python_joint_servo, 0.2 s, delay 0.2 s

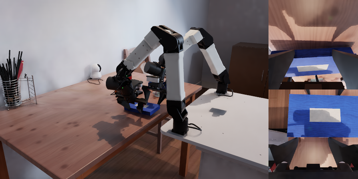R joints 55 125 88 -31 -16 -31, 236 135 33, -3 48 -88, 100 0 -4, 69. L joints 7 95 51 -47 29 98, 262 255 30, 2 -48 -88, 100 2 1, 69. Camera -343 1109 502, 55 -77 -33, -81 -58 1
right.servo_j([0.968, 2.190, 1.538, -0.535, -0.282, -0.538])
right.gripper.move(0.069)
left.servo_j([0.125, 1.664, 0.889, -0.826, 0.501, 1.709])
left.gripper.move(0.069)

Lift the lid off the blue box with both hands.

right.servo_j([0.968, 2.211, 1.521, -0.459, -0.275, -0.552])
right.gripper.move(0.070)
left.servo_j([0.130, 1.681, 0.862, -0.799, 0.547, 1.719])
left.gripper.move(0.070)
